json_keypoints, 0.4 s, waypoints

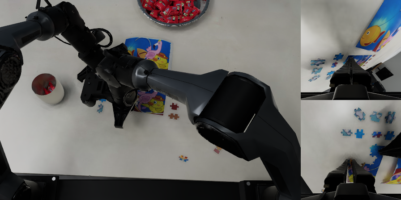R 240 63 20, -2 -4 -100, 99 -12 -2, 12. L 329 96 17, -22 -55 -80, 36 -81 46, 0. Camera -1 -4 704, 36 1 -93, 2 -100 0
{"right": {"points": [243.1, 68.0, 139.6, 224.3, 65.2, 20.1, 255.9, 61.4, 19.4]}, "left": {"points": [355.9, 163.0, 113.0, 333.1, 88.4, 21.3, 325.8, 104.6, 12.1]}}

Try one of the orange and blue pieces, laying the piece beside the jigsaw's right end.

{"right": {"points": [245.6, 68.2, 134.4, 234.2, 66.6, 14.6, 254.1, 64.2, 14.4]}, "left": {"points": [354.9, 162.9, 109.5, 332.5, 90.1, 16.3, 325.4, 106.5, 7.3]}}
